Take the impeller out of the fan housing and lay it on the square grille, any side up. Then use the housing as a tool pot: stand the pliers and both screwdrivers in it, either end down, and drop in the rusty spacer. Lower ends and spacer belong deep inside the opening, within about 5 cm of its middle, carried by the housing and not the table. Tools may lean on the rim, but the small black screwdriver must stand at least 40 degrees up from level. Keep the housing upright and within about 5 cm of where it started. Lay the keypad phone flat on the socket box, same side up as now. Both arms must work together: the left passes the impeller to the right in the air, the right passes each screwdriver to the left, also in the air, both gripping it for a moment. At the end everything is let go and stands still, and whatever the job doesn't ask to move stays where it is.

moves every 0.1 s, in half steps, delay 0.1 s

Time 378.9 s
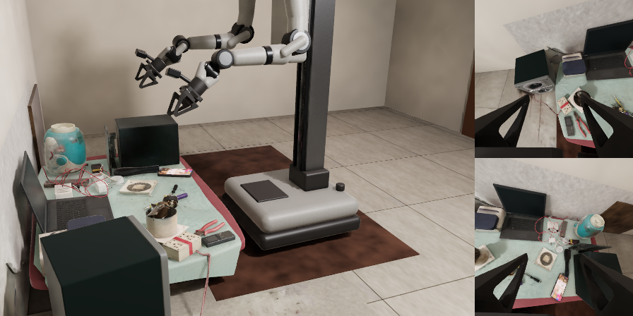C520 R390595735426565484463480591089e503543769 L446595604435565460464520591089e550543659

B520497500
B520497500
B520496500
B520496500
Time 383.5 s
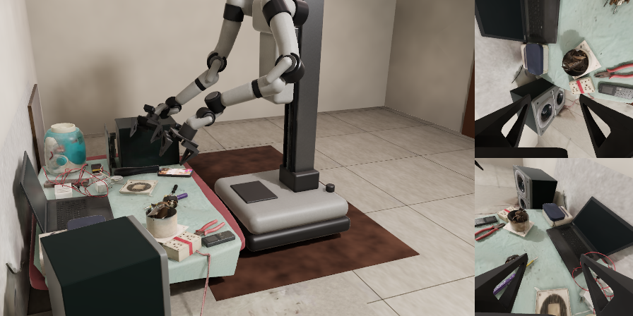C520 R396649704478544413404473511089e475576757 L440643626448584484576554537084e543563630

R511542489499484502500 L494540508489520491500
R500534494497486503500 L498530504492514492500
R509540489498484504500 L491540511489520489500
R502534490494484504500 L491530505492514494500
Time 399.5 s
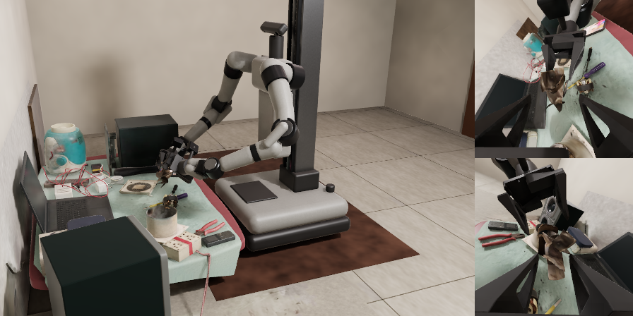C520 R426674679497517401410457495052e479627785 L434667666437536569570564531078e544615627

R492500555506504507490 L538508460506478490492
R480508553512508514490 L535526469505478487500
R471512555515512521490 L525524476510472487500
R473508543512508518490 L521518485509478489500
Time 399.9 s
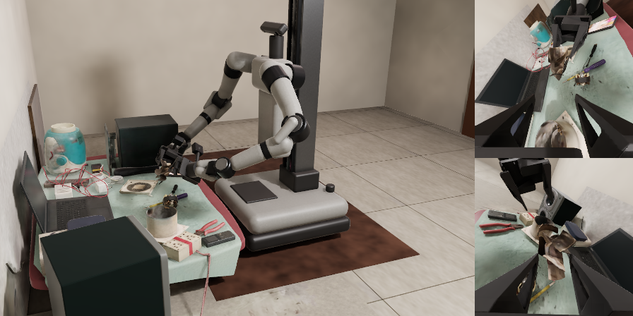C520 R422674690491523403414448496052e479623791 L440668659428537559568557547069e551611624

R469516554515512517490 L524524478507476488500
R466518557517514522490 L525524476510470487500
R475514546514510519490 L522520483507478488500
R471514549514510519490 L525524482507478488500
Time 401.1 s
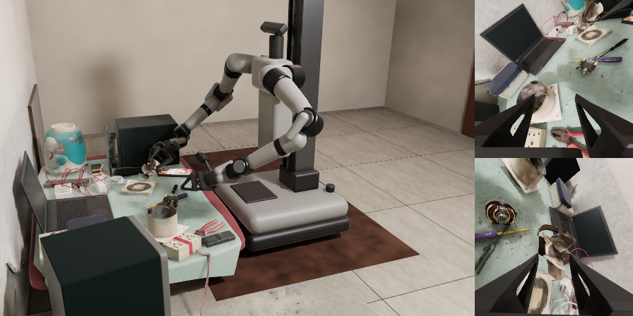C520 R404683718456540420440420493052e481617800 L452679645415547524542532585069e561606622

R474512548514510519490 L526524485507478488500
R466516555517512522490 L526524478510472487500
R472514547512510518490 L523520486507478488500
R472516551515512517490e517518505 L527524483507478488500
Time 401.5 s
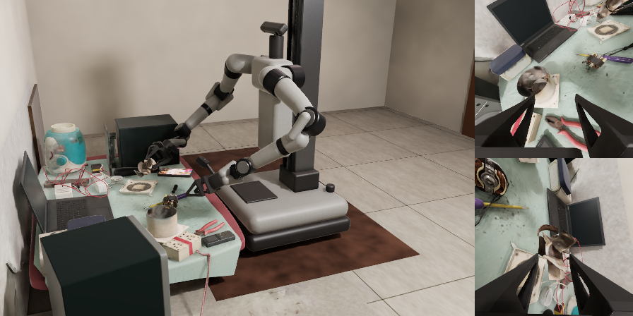C520 R398685727446541427451414489052e482617801 L456684642416553514531525592069e562605622

R468518556517514522490e523526503 L526522478510472487500
R481518542513510516490 L525522482507478488500
R481520540513508516490 L526520485507478488500e517512505
R468522552515512521490 L528522479508472486500e519514506
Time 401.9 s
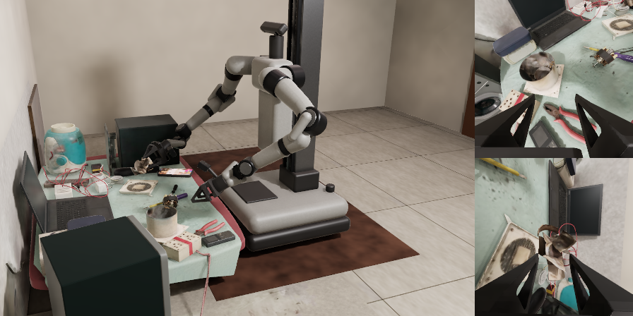C520 R393688737436541435461410482052e485620801 L460687638419558503517518597069e564606622

R470518546512512518490e520532489 L527524487507478488500
R485536526508508512490e520548473 L530526486508476486500
R496562516506506507490 L530526475511468485500
R505552504 L533528473513464484500
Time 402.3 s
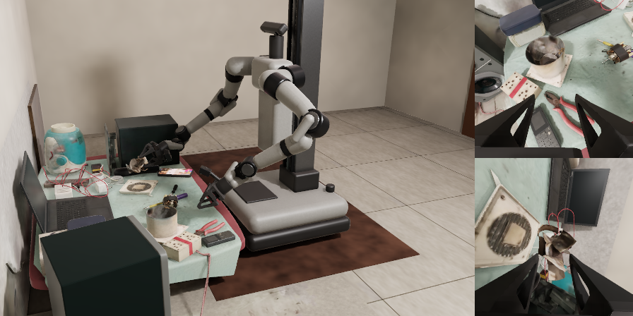C520 R387694746426538444470408476052e486625798 L465691632424565491498512599069e568612626

R502518496 L541536480514464482500
R496490488e516520492 L556554500519466480500
R495490496e520524493 L557558504522464479500
R501498492 L541538489518464483500e520600619
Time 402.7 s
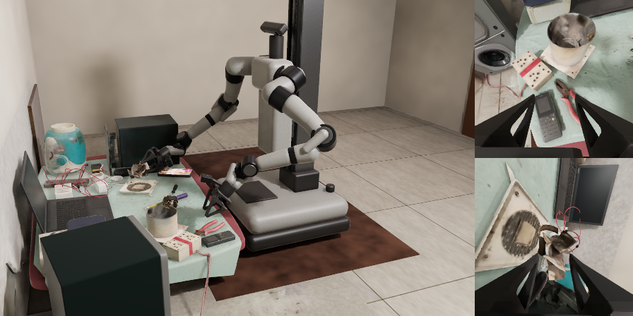C520 R385695748424537446471407477052e488629795 L474698626438576479474505597069e577628640

R516514487 L527524481514462486500
R506504496 L526532485514464486500
R496496505e518520492 L524536484512470488500
R496494500e519522491 L523532481508476490500
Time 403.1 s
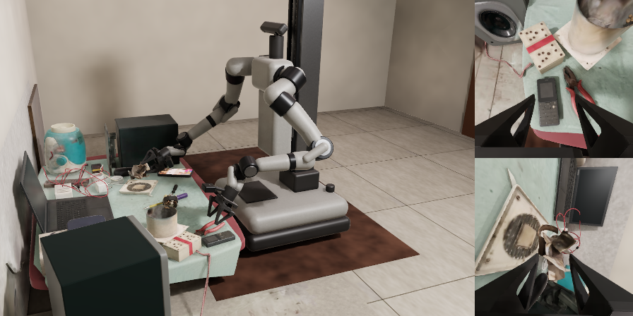C520 R387697746426538444470408477051e489631794 L478703622449582473453500588069e577643658

L515530489505486493500e479524545
R506504496 L509526493502492496500e482520538
L506528500
L508524501502496496500
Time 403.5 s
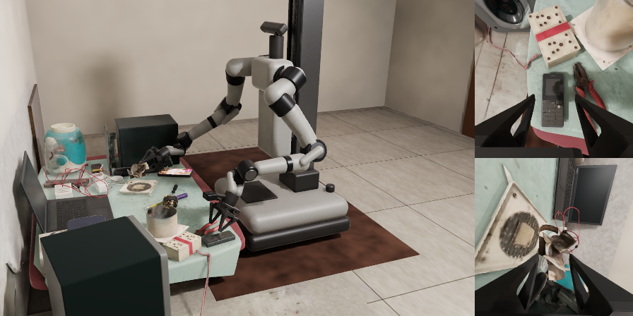C520 R387697746426538444470407477051e491633793 L480708621454584471447500585069e573647667

Re516518487 L507520499e487512527
R497496503e516520487 L502514496e484514534
L504518502504498500500
R503502499 L508520501503496497500
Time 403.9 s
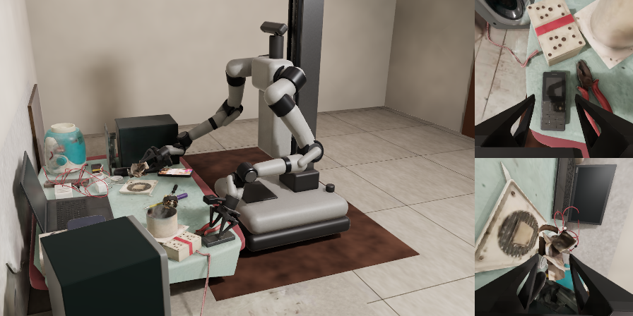C520 R387696746426537445470407477051e493635792 L480711620454584470445500584069e571649671

L507514499
L503504499e489508521
Re508510490 Le490506520
Re508510492
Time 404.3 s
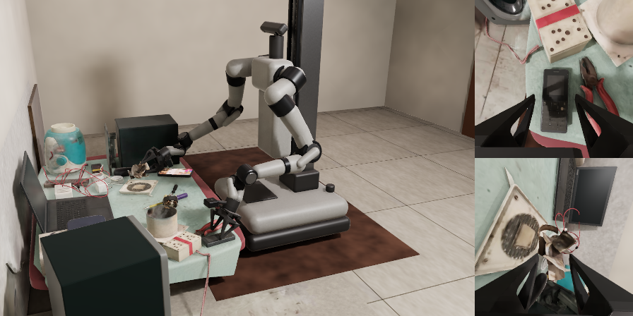C520 R387697746426538444470408477051e493635792 L481713620456585470444500583069e570650673

hold
hold
hold
hold
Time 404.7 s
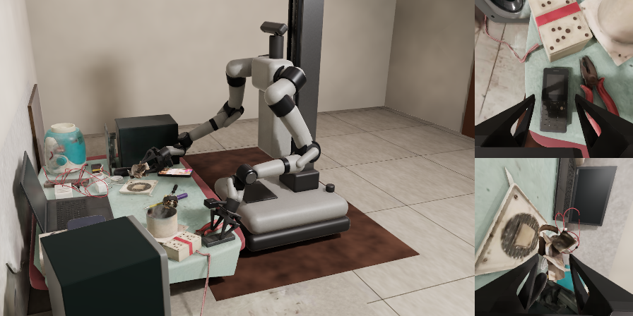C520 R387697746426538444470407477051e494636791 L481713620456585470444500583069e569650674

hold
hold
hold
R500516485 L500516500500506500500
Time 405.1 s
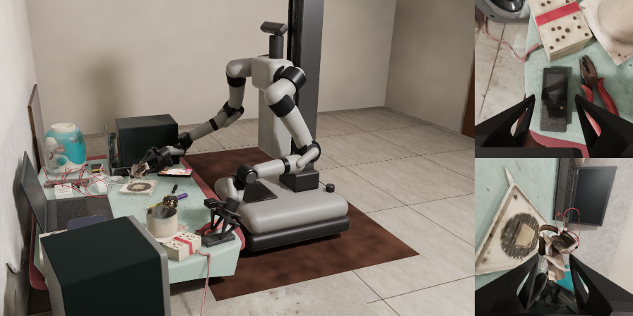C520 R387697746426538444470407477051e493637790 L481713620456585470444500583069e569650673

R499532471 L499530502500510500500
R498536478 L501532498498508499500
R497524486 L499530502e491504511
R493508497499500502533 L498516499500502500460e489506515
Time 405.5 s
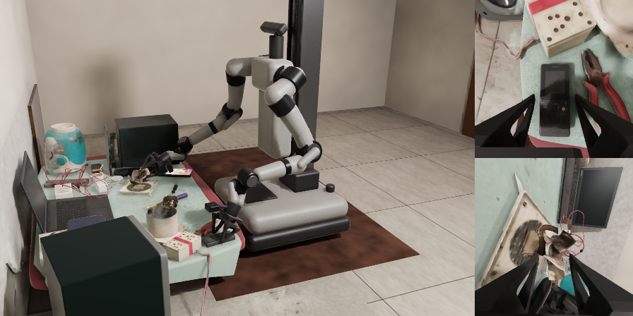C520 R388703742426539445469408477051e492638786 L482718620456585472449501586069e570650673

R496502498499500502533e497504486 L495506502502500501460
R500498496499498502530e502506490 L498500499500500500460
R498500499499500502510 L499502497498500499460
R501504503 L499502497498500499460
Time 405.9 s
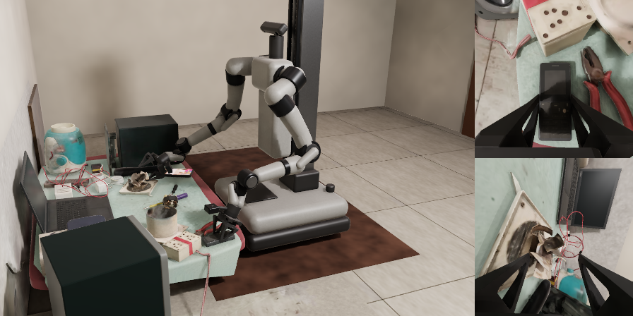C520 R387703741426538444471407476082e491638784 L481719621455585473449500586050e569650674

L499502497498500499460
hold
hold
hold
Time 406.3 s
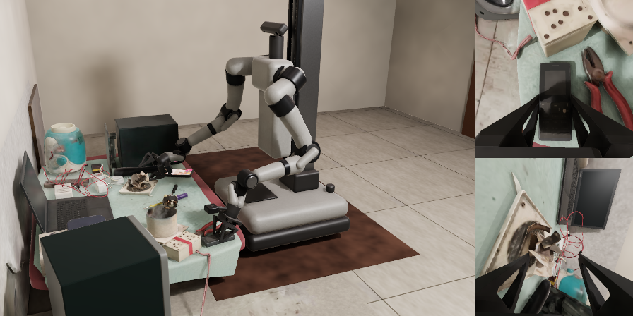C520 R387703741426537444471407477082e492638784 L481719621455585473449500586050e569650674

R519490517
R539480531
R554482542 L502470501
R553488550504502495500 L502440501
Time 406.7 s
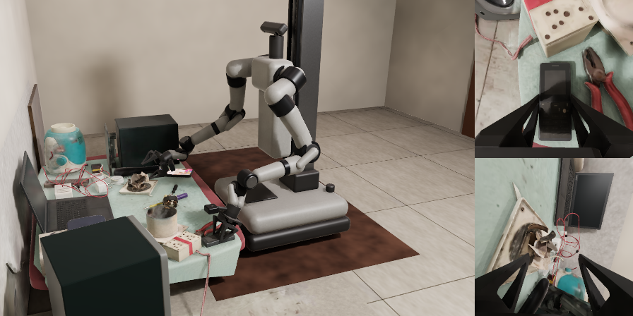C520 R392699745426536443472407478082e498639789 L482719621456586473449501586050e569650674

R541492532 L496436498e504502517
R533496520503500488460 L489438495e490504513
R532498516503502482460e543500522 L481432494501498503490
R532492511502502479460e543500522 L476422490
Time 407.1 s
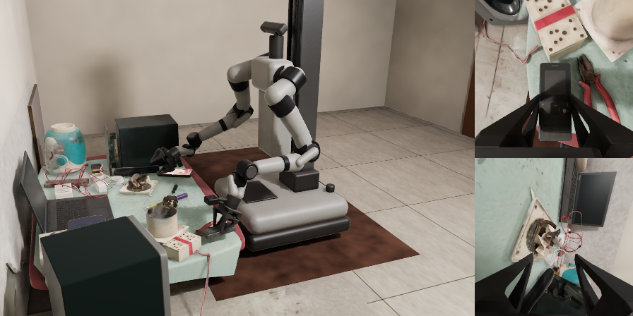C520 R399698750428542445465409477050e507639797 L482707620457586473448501586050e567651675

R533502505503502477474 L454446475500494504490
R531508498504500476490 L437472465500492504490
R522504500504502476500 L427488461501490503490
R510498502502500484500 L450490479
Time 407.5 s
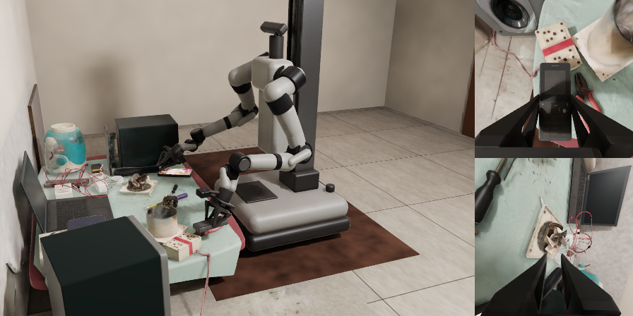C520 R405699750435554447450417476023e512638800 L472701613457586471444500583050e558651673

R512500498502500484500 L449488477499494502490
R516502498502502479500 L444492468499492502490e427494498
R519500497503502477500 L429494462499492502490e412488494
R513500499502500486500 L442484478501496507490
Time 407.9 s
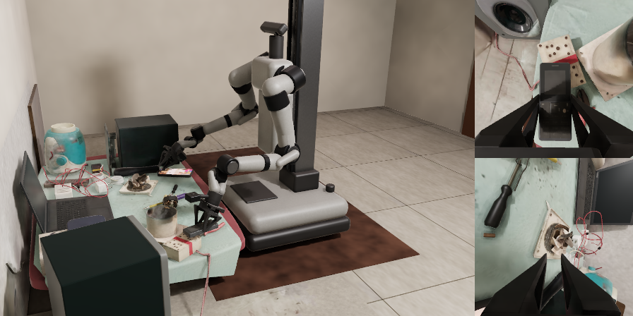C520 R407699750442563448439424476023e513637801 L463702608460586469440501580050e546650670

R515502500503500482500 L442484472500494506490
R522502498505502472500 L443492466499492502490
R517498496503502477500 L448494470499494502490
R519498495502502475500 L463478480498496506490
